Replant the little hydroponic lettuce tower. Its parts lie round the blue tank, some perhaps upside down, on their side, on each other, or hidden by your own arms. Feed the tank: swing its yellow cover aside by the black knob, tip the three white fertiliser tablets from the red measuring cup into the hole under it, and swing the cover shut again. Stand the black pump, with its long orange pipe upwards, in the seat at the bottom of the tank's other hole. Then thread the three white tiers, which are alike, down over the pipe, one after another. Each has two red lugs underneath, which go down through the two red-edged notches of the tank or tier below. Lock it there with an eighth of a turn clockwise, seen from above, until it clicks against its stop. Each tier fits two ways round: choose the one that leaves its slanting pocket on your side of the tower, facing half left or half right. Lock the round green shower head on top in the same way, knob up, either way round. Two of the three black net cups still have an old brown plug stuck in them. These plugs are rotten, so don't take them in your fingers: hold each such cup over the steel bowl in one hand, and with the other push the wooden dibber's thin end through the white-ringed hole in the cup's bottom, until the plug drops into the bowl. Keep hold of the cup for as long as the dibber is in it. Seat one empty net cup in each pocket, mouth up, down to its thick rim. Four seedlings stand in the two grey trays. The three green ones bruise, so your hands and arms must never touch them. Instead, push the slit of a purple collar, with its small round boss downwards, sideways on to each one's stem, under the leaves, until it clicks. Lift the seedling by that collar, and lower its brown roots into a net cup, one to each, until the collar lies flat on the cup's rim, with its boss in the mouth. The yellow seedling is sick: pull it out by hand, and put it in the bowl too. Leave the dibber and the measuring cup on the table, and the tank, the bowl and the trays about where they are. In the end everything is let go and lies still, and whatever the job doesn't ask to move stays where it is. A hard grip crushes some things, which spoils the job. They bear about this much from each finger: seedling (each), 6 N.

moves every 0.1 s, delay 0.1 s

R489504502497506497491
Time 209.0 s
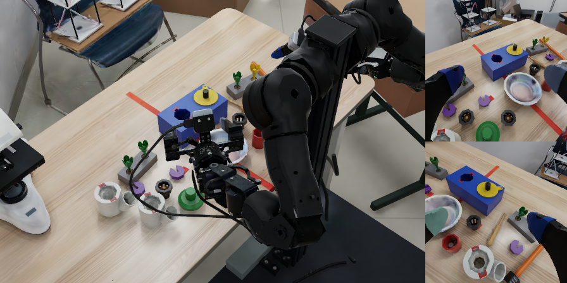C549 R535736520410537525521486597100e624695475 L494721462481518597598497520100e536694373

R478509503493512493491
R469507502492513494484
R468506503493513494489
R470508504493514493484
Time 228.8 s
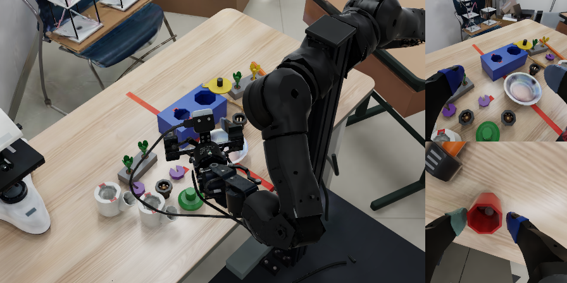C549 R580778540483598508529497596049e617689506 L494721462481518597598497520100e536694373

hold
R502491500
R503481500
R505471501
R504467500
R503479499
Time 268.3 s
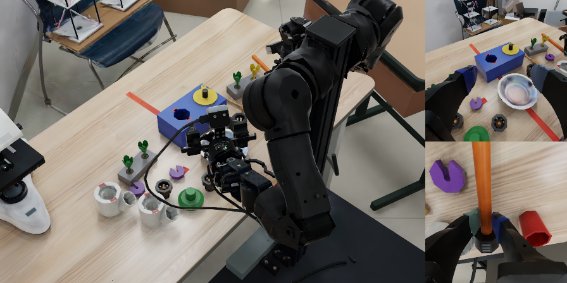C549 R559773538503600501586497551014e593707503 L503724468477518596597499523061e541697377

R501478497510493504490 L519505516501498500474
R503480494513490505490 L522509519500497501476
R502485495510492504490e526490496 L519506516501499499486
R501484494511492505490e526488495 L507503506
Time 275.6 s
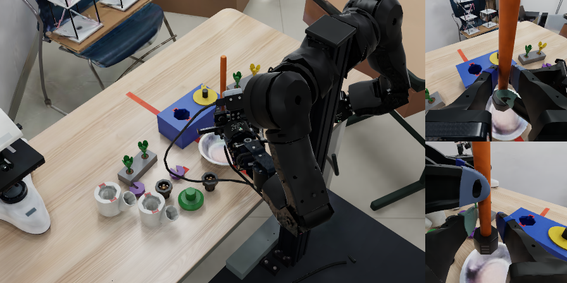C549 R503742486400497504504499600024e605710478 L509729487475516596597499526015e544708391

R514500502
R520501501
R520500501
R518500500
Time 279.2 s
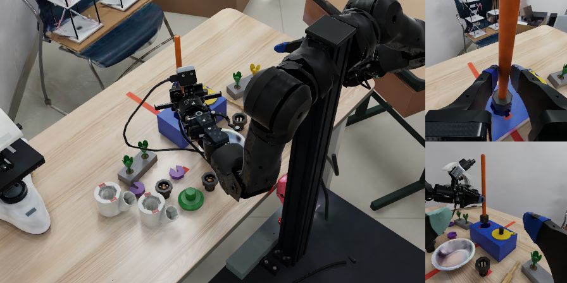C549 R537725521403476501501500600090e619694496 L482735512473516595596499527015e520717416

R504497508 L500502502e492499499
R503497507 L498503501
R502498505 L498503501
R501499503
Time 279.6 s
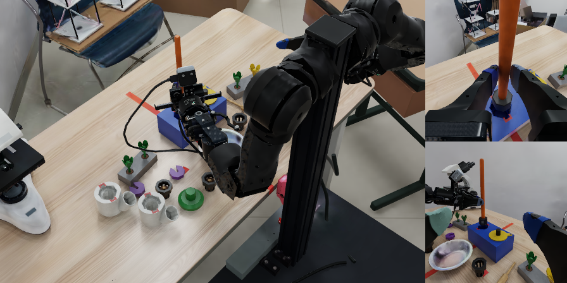C549 R538724523403474501501500600090e619694497 L482735513474516595596499527015e518716416

hold
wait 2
L501502499500499501490
L501505498
L502509498
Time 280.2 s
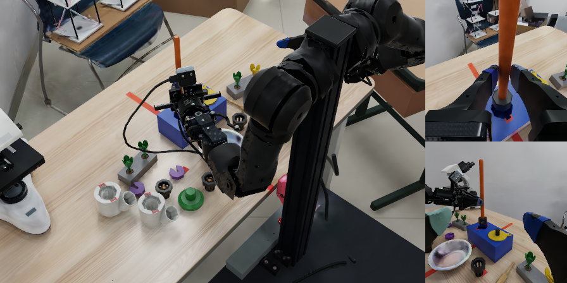C549 R538724523403474501501499600090e619694497 L482735513473515595596499528015e518716417

L502508498
L502508499499499500490
L501507499
L502509500
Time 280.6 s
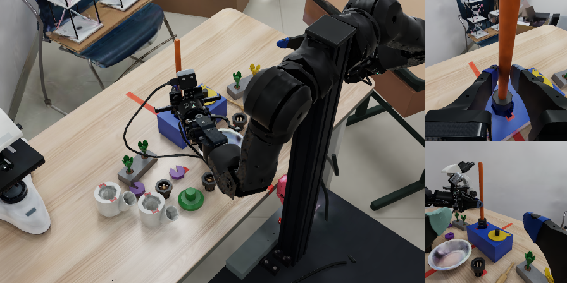C549 R538724524403474501501499600090e619694497 L482737512472515595596500529015e518716417

L501509500
L502509500e495499500
L501508501e494499500
L501506500
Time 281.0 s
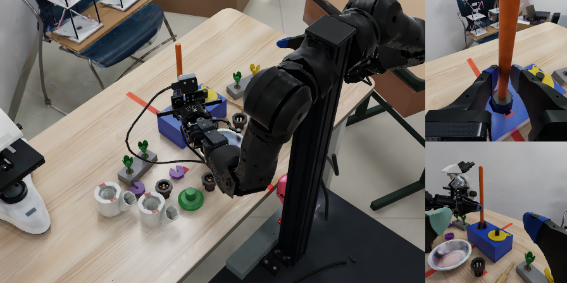C549 R538724524403474501501499600090e619694497 L483741512472516595596499529015e518716417

L500507500
L500507500
L500508500
L501508500
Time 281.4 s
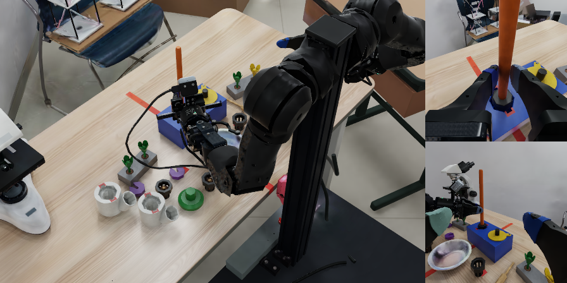C549 R538724524403474501501499600090e619694497 L482743512472516595596500529015e517716418

L501507501
L501507501
L501507501
L501507501
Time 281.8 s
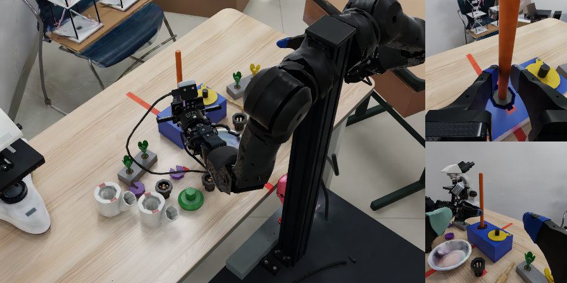C549 R538724524403474501501499600090e619694497 L482746512471516594596499529015e516716419

L501507500e494499502
L502507501e494498502
L501508500
L499507499
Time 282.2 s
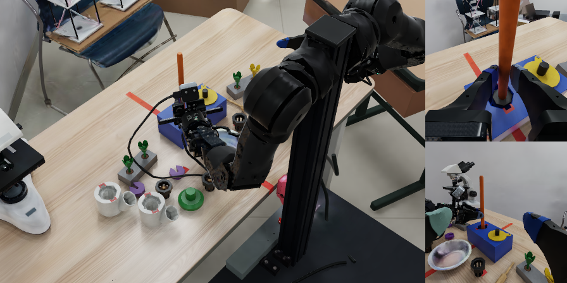C549 R538724524403474501501499600090e619694497 L483748513472515595596499528015e515716420

L500507500
L501507500
L501505501
L501505501
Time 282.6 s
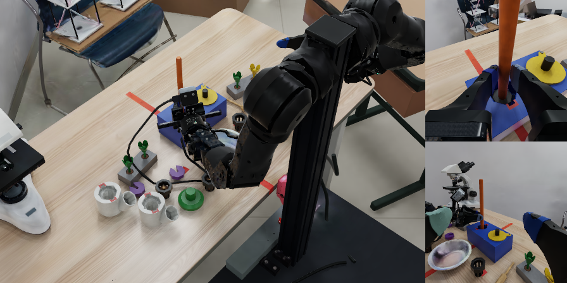C549 R538724524403474501501499600090e619694497 L482751512471516594596500529015e515716421

L501506501
L502507501
L502507501
L502505501
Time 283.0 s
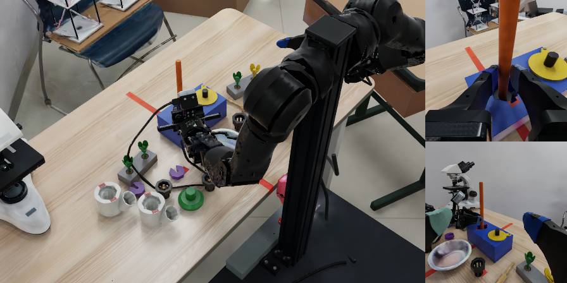C549 R538724524403474501501499600090e619694497 L482753512471516594595500530015e514715422

L502505501
L503506501
L503506501e494498505
L502504501e494498503
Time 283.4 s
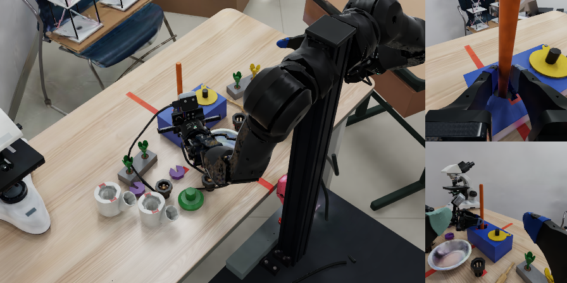C549 R538724524403474501501499600090e619694497 L482755512471515594596499530015e514715424

L502502501
L501502499
L501502499
L501503499
L501503499
L501502499
L501502499
hold
L500501500500501500514
L500501500500501500513
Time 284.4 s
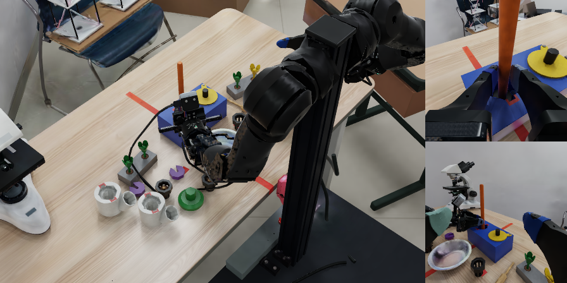C549 R538724524403474501501499600090e619694497 L483755513472515595596499529015e513715424

L500501500500500500511
hold
hold
hold
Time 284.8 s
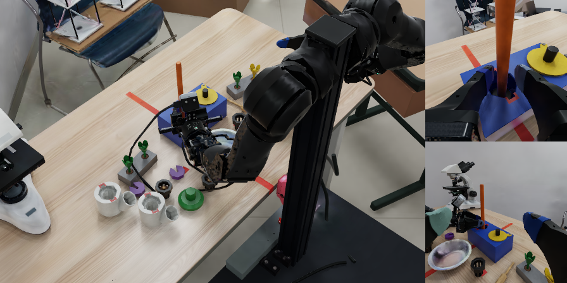C549 R538724524403474501501499600090e619694497 L483756512472516595596499528026e513715424

hold
L501497491
L502495484500499500500
L503497484
L503497488
L503496490
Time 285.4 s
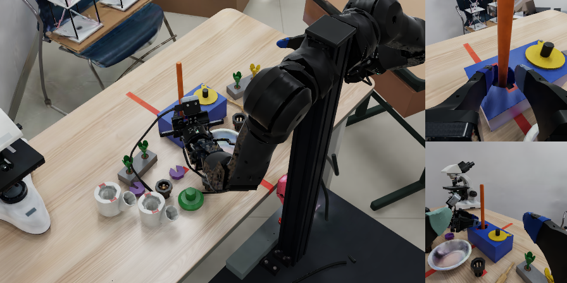C549 R538724524403474501501499600090e619694497 L484755508472515595596500528026e514715418

L503497489
L503498490
L502497492
L501498492
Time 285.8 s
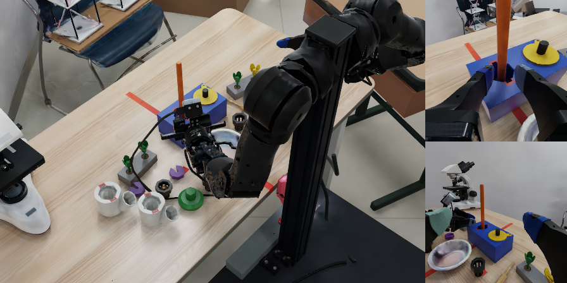C549 R538724524403474501501499600090e619694497 L485753505472515595596500528026e514715414

L502498492
L502499492
L501499495
L500499498
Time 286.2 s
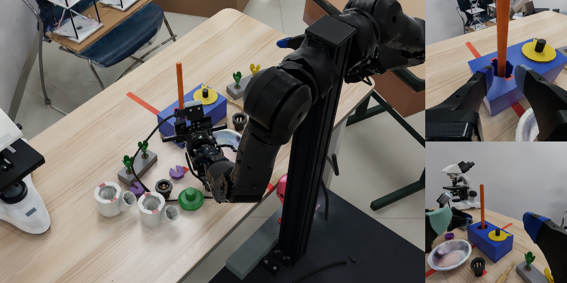C549 R538724524403474501501499600090e619694497 L486753502472515595596500528026e515715411

hold
hold
hold
L497501484498495499509
L496501469497491498509
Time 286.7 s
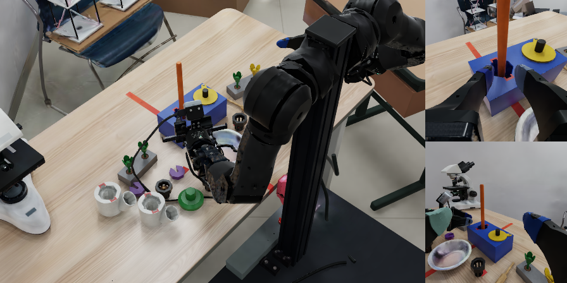C549 R538724524403474501501499600090e619694497 L486752501471515594596500529028e515715410

L497502461496490497506
L500500477498495498500
L498499478498495498510
L496499470498492498509
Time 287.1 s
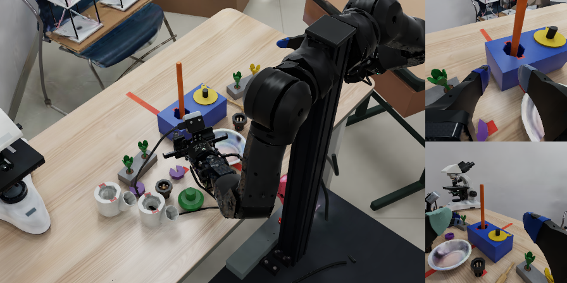C549 R538724524403474501501499600090e619694497 L484753490462521590592499539037e519713400

L496501461496490498506
L499501476498494498500
L498499478498494498509
L497499471498492498509
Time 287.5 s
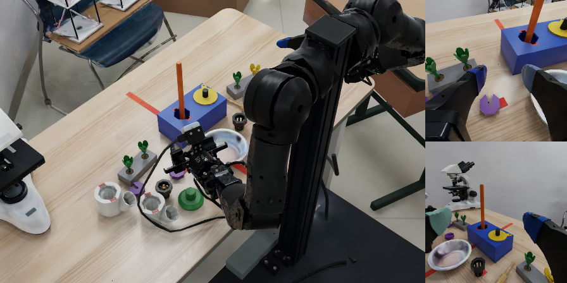C549 R538724524403474501501499600090e619694497 L482753478453525585587498549046e522710392

L497501462496491497506
L499501476497495498500
L498499477498494499509
L496499470498492498509
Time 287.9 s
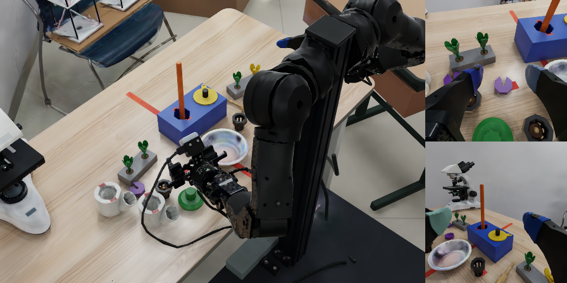C549 R538724524403474501501499600090e619694497 L481753467446530578582498558055e525706385

L496500462497491498506
L497499477498494499500
L498500477498494499509
L497499470498492498509
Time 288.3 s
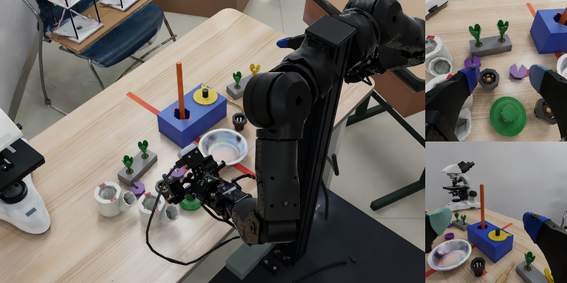C549 R538724524403474501501499600090e619694497 L480754456439534571575498566063e527702380

L497501461496491497506
L498500477497495499500
L498499478498494499512e510492494
L497499474498493498512e511490493
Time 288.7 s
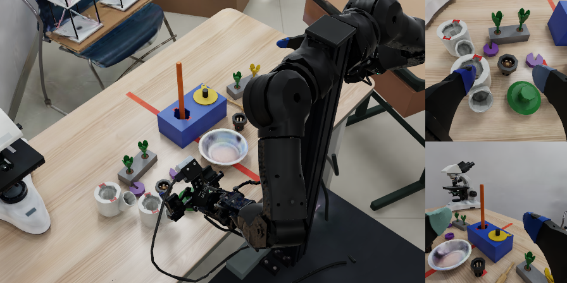C549 R538724524403474501501499600090e619694497 L478754445433538563568499573073e530697376

L498501471497492498507
L499500477498494498500
L499499487499497499500
L496504495500498500500
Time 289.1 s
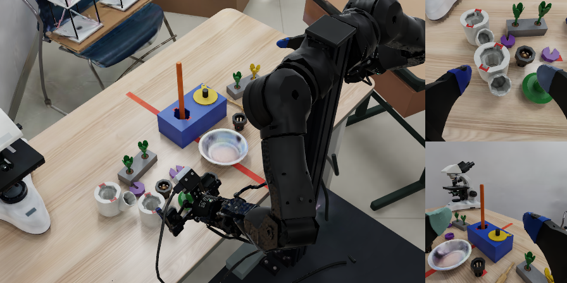C549 R538724524403474501501499600090e619694497 L477754435428542556561500579082e533694374

L493507500500499500500
L492509499
L494507500500499499500
L496507500
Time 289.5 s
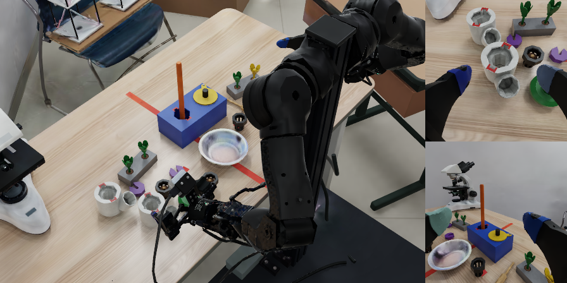C549 R538724524403474501501499600090e619694497 L474756434427542554560501580082e532696374

L496507501500499499500
L496508501
L496507502500499499500
L499505501
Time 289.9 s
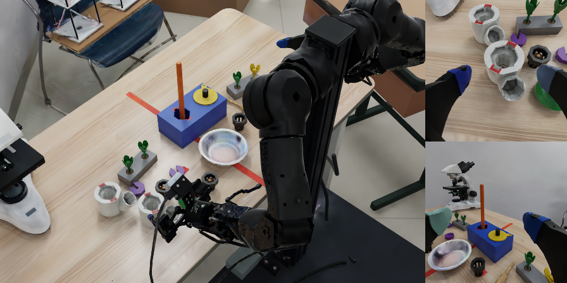C549 R538724524403474501501499600090e619694497 L472758434426543553559501581082e531697376

L501503501
L501502501
L501501501
hold
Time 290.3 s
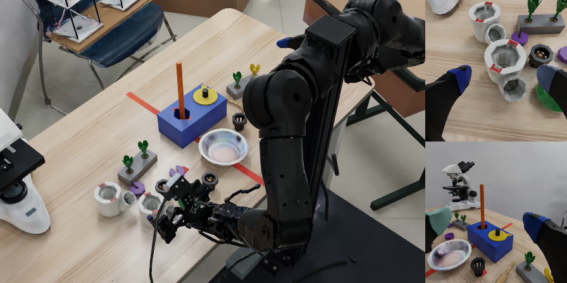C549 R538724524403474501501499600090e619694497 L472759434426543552558501581082e531698377

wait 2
L496507506
L491512509
L490512510501501500500
L492510507
L494508505
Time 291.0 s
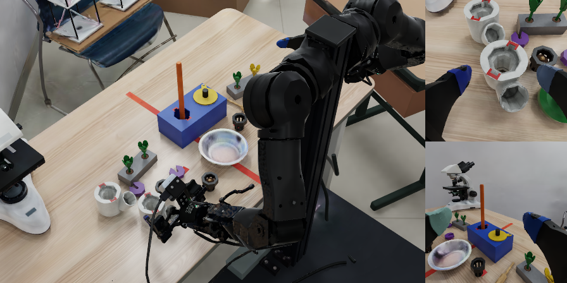C549 R538724524403474501501499600090e619694497 L469763437427543553558499581082e529702380

L495506505
L495505504
L496505504
L496504503
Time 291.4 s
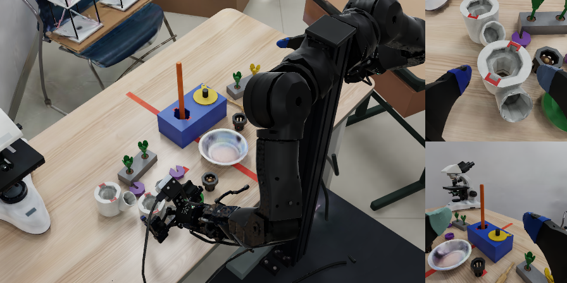C549 R538724524403474501501499600090e619694497 L467765438427543553558499581082e528704382

L496504504
L496503503
L498502502500500500460
L500501501500500500460
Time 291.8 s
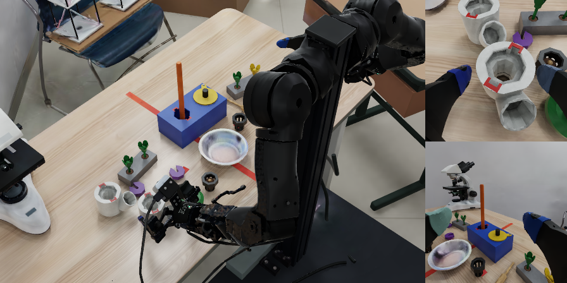C549 R538724524403474501501499600090e619694497 L465767439427543552558499581075e527705384

L500500501500500500460
L500500501500501500460
L500500501500501501460
L500500501500500501460
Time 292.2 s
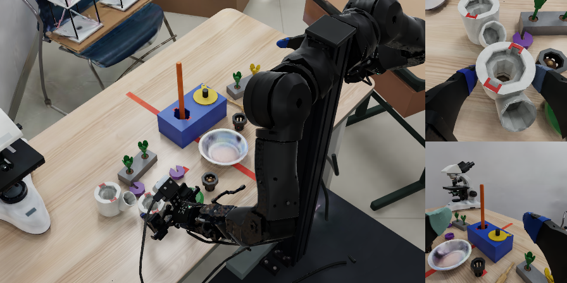C549 R538724524403474501501499600090e619694497 L465767439427543553558499581064e527706384

hold
hold
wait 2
L499489499
L499478497
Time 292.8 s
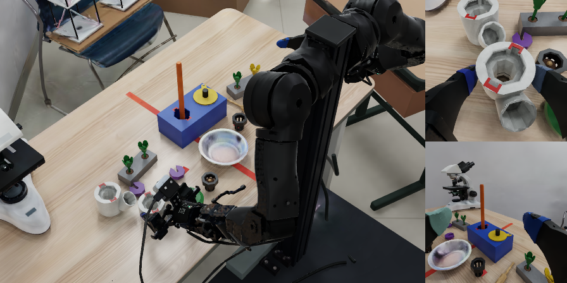C549 R538724524403474501501499600090e619694497 L466767440427543553558499581064e527705383

L500463503
L498453509501500502490
L503450525502504502490
L505451534501506502490
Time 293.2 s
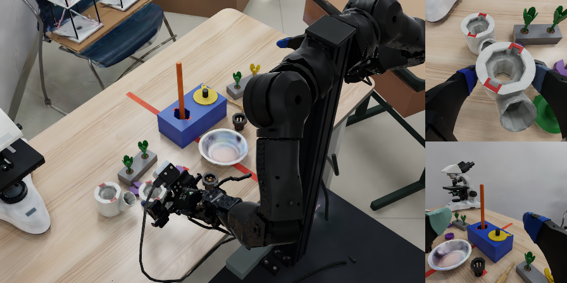C549 R538724524403474501501499600090e619694497 L467755442428546552559499581064e527700378

L507451540502507502490
L505450542503506502490
L506452543503506502490
L506453543503507503490e492516517
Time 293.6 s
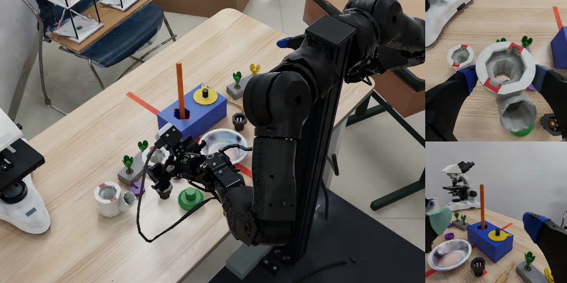C549 R538724524403474501501499600090e619694497 L469739455432547557564500577064e523700378

L507455545503507503490e493521524
L508456546504506501490
L507455546504507502490
L508457546503507502490e485522545
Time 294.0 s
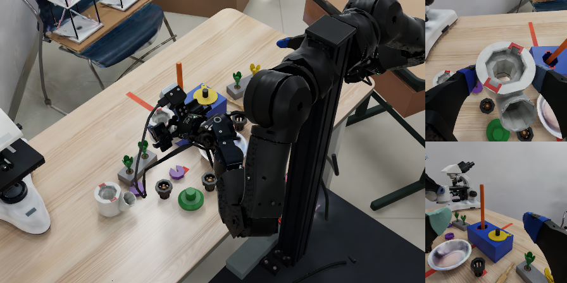C549 R538724524403474501501499600090e619694497 L473725472438547563571500570064e518707388

L507458546503507502490e489522553
L508459547503507501490
L506465541502506503490
L505472536502505503490
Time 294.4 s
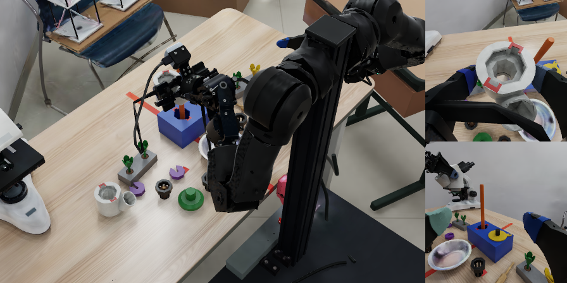C549 R538724524403474501501499600090e619694497 L476711489444546568577500564064e512713407

L506478532501505501490e497502541
L505480531501505501490e501501539
L505484529502504500490
L501487523502503501490
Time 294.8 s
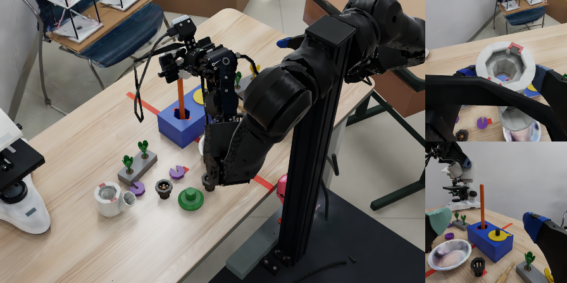C549 R538724524403474501501499600090e619694497 L480704502449546573582499558064e510714422

L503490519501503501490
L502492515
L501493510
L500498507501501501490e494497502
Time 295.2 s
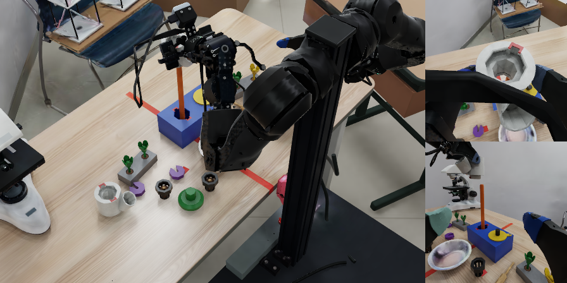C549 R538724524403474501501499600090e619694497 L481701508451546574583500555064e508712429

L500502506e494498499
L500503506
L500503505501501500490
L500502506
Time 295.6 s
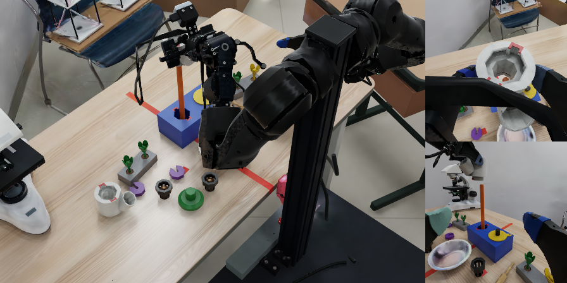C549 R538724524403474501501499600090e619694497 L481703511452546575584500554064e507712430

L500502506
L500501505
L500499502
L499497501
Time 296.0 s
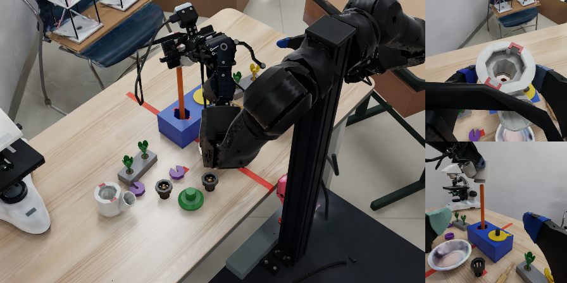C549 R538724524403474501501499600090e619694497 L482704512453546575584499553064e507712430

L499497500
L499497500
L499497501
L499498500
hold
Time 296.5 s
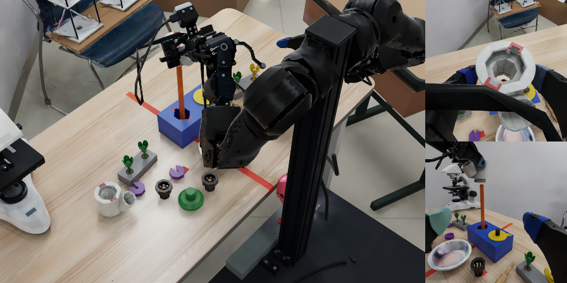C549 R538724524403474501501499600090e619694497 L482704512453546575584500554064e508712430

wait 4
L500506500
L500512501501501500490
L500521500
L500527499
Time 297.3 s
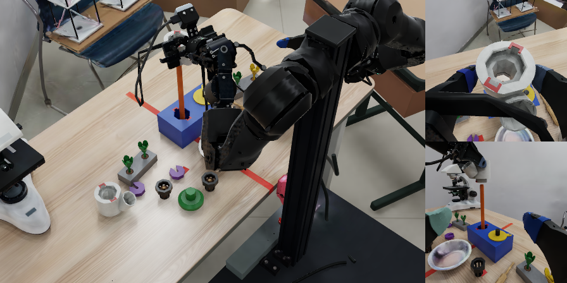C549 R538724524403474501501499600090e619694497 L482705513453543577585499553064e509713429

L500534499
L501540500
L502531499
L502531499
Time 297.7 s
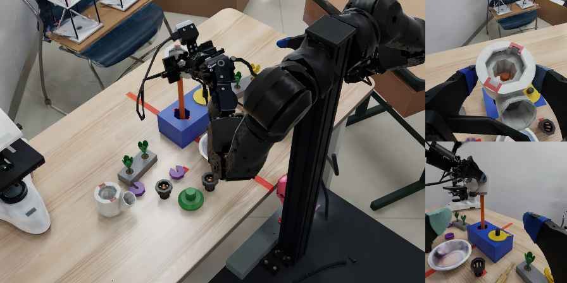C549 R538724524403474501501499600090e619694497 L481717513453543577585499553064e512715424

L500532500
L501530499
L503532499
L502530501
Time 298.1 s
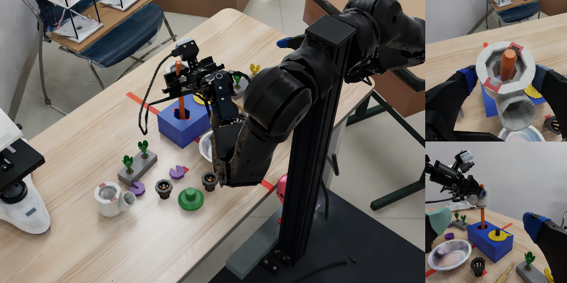C549 R538724524403474501501499600090e619694497 L481727512452543576585499553064e515716421

L503528500
L503526500
L501521502e498499499
L502523500e497499499
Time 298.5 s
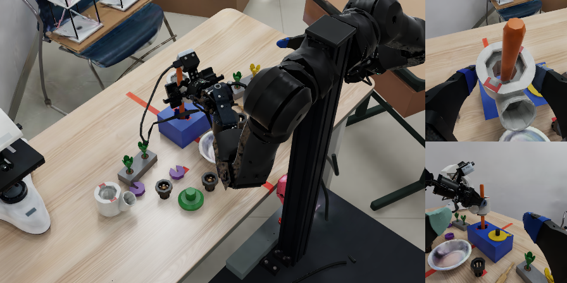C549 R538724524403474501501499600090e619694497 L482736513453543577585499553064e517716421

L501520499
L497512499
L498510499
L499509499
